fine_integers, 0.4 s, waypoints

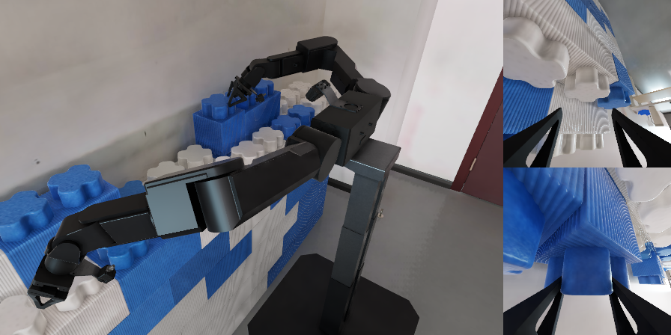R 501 -84 1115, 49 46 -74, -69 73 0, 55. L 317 778 1038, 38 38 -84, -69 72 1, 66. Camera -274 885 1640, 47 -68 -56, -82 -57 0
50066,-8432,111530,-9015,22631,3483,5536,31739,77839,103814,-9641,24178,3001,6636

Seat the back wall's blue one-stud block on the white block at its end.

50395,-8205,115330,-8926,22383,3601,3978,31897,77789,103687,-9747,24256,2929,6781
